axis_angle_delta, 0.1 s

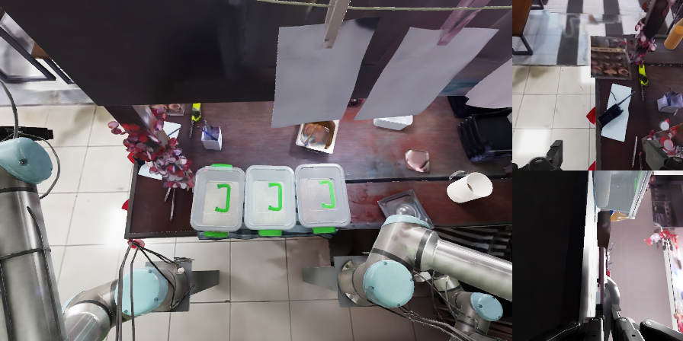R 169 -606 32, 95 32 -3, 3 2 100, 11. L 366 557 523, 46 -1 -89, 0 -100 1, 88. Camera 47 20 1094, 35 0 -94, -2 -100 0

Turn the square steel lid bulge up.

right position: -0.1 0.0 -0.4; rotation: 0.65 -0.70 -0.28 0.7; gripper: 0.0
left gripper: 8.8
